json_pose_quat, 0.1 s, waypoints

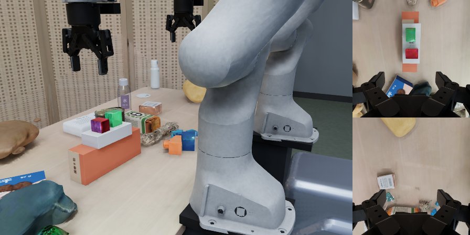R 376 -298 300, 0 0 -100, -100 6 0, 85. L 357 245 279, -1 0 -100, -100 6 1, 85. Camera -192 812 424, 45 -83 -33, -88 -48 0
{"right": {"position": [0.376, -0.298, 0.300], "rotation": [0.001, 0.685, -0.728, -0.001], "gripper": 0.085}, "left": {"position": [0.357, 0.245, 0.279], "rotation": [0.003, 0.685, -0.728, -0.002], "gripper": 0.085}}

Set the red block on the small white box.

{"right": {"position": [0.377, -0.298, 0.301], "rotation": [0.002, 0.685, -0.728, -0.001]}, "left": {"position": [0.353, 0.244, 0.278], "rotation": [0.002, 0.685, -0.729, 0.000]}}
